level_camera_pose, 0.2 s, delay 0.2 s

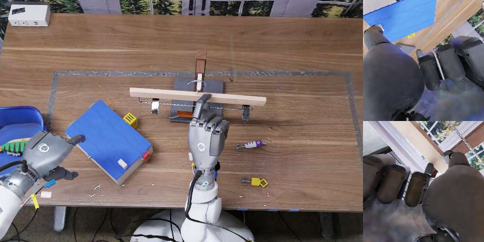R 69 907 457, 37 9 92, -14 99 -4, 23, tips -71 -145 225, -70 -178 227, -35 -148 128, -15 -150 123, 1 -156 118. L -280 974 324, 4 97 26, 14 -26 96, 78, tips -68 126 221, -68 218 221, -27 155 120, -5 155 118, 13 161 109. Camera 1195, 0 92 40, 100 0 0
R517727364537509592486599496023t500500500i500500500m500500500r500500500l500500500 L430744331504597526514474596078t500500500i500500500m500500500r500500500l500500500

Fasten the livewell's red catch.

R518727365538509592487599495000 L430744331504597526514474596080
